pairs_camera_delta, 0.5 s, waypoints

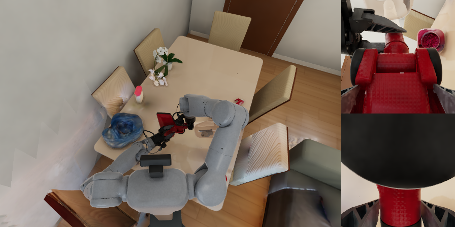R 134 79 1192, 15 51 84, 3 -86 52, 36. L 13 100 1189, 82 -50 27, 12 62 78, 80. Camera 1236, 0 -54 -84

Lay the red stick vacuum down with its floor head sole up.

R: position x=-5 y=+2 z=-3 rotation rx=+0.1 ry=-0.9 rz=-1.4 grip=-36 | L: position x=+1 y=+4 z=+0 rotation rx=+20.5 ry=-2.3 rz=+3.8 grip=-41
